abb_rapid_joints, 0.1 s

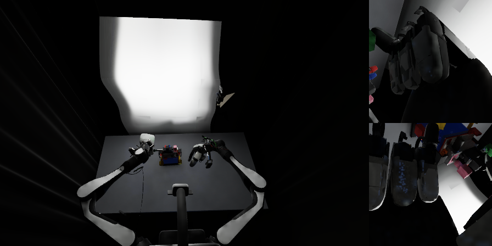R joints -12 -67 83 19 -47 -24, 426 -87 178, -47 81 -35, -68 -8 73, 90, tips 24 135 75, 30 18 84, 25 75 10, 40 75 -2, 55 74 -17. L joints 8 -63 62 62 45 -2, 518 186 184, 3 -49 -87, 100 6 0, 18, tips 35 -95 68, 35 -49 70, 16 -73 11, 30 -72 -4, 44 -72 -18. Camera -43 -9 1192, 62 -3 -79, -2 -100 3
T_ROB_R: MoveAbsJ [-12.3,-66.9,83.2,18.5,-46.8,-24.1], vmax, fine, tool0;
T_ROB_R: g_MoveTo 89.5;
T_ROB_R: Set_thumb [24.2,135.3,74.9];
T_ROB_R: Set_index [29.5,17.8,84.3];
T_ROB_R: Set_middle [24.9,74.9,9.9];
T_ROB_R: Set_ring [40.0,74.7,-1.7];
T_ROB_R: Set_little [55.1,74.2,-17.3];
T_ROB_L: MoveAbsJ [7.6,-62.8,62.4,62.5,44.7,-2.0], vmax, fine, tool0;
T_ROB_L: g_MoveTo 18.1;
T_ROB_L: Set_thumb [34.9,-94.8,68.5];
T_ROB_L: Set_index [34.6,-49.0,70.3];
T_ROB_L: Set_middle [16.2,-72.8,10.9];
T_ROB_L: Set_ring [30.3,-72.4,-3.7];
T_ROB_L: Set_little [43.8,-71.8,-17.8];

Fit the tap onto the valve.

T_ROB_R: g_MoveTo 95.0;
T_ROB_R: Set_thumb [24.2,135.1,74.9];
T_ROB_R: Set_index [29.7,18.5,84.3];
T_ROB_R: Set_middle [24.9,74.9,10.0];
T_ROB_L: MoveAbsJ [7.6,-62.9,62.3,62.0,44.0,-2.0], vmax, fine, tool0;
T_ROB_L: g_MoveTo 0.0;
T_ROB_L: Set_thumb [34.9,-94.9,68.5];
T_ROB_L: Set_ring [30.4,-72.4,-3.6];
